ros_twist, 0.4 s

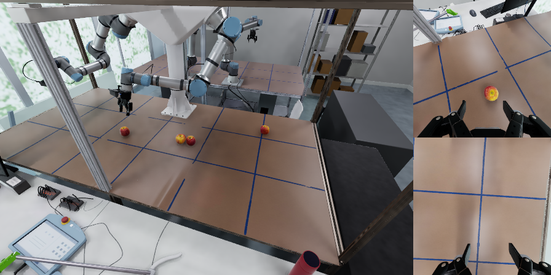R 442 -835 209, 0 -5 -100, 8 -100 5, 87. L 501 -193 201, 31 -13 -94, -38 -93 0, 87. Camera 1492 742 899, -77 -24 -60, -30 95 1

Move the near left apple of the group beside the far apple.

right_twist: {linear: {x: 0.000, y: 0.000, z: 0.000}, angular: {x: 0.00, y: 0.00, z: 0.00}}
right_gripper: {position: 0.087}
left_twist: {linear: {x: 0.023, y: 0.291, z: -0.146}, angular: {x: 0.03, y: 0.15, z: -0.47}}
left_gripper: {position: 0.087}
